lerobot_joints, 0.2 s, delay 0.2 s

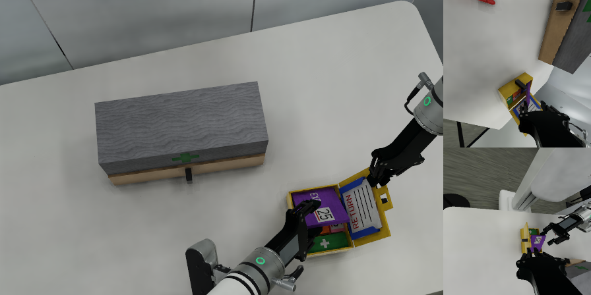R joints 61 73 -155 -30 -49 -90 -9, 320 -258 144, -29 38 -88, 4 92 38, 12. L joints -8 -128 142 91 170 33 54, 286 -146 101, 44 -71 -55, 75 -4 66, 42. Camera 164 37 900, 33 -7 -94, -22 -98 0
{"right_j1.pos": 61.2, "right_j2.pos": 73.1, "right_j3.pos": -154.8, "right_j4.pos": -30.4, "right_j5.pos": -49.2, "right_j6.pos": -89.7, "right_j7.pos": -8.8, "right_grip.pos": 20, "left_j1.pos": -7.9, "left_j2.pos": -128.3, "left_j3.pos": 141.5, "left_j4.pos": 91.4, "left_j5.pos": 169.9, "left_j6.pos": 32.8, "left_j7.pos": 54.0, "left_grip.pos": 68}

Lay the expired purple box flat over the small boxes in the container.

{"right_j1.pos": 61.2, "right_j2.pos": 73.1, "right_j3.pos": -154.8, "right_j4.pos": -30.4, "right_j5.pos": -49.2, "right_j6.pos": -89.7, "right_j7.pos": -8.8, "right_grip.pos": 19, "left_j1.pos": -4.9, "left_j2.pos": -124.9, "left_j3.pos": 142.8, "left_j4.pos": 98.1, "left_j5.pos": 169.8, "left_j6.pos": 35.7, "left_j7.pos": 54.0, "left_grip.pos": 68}
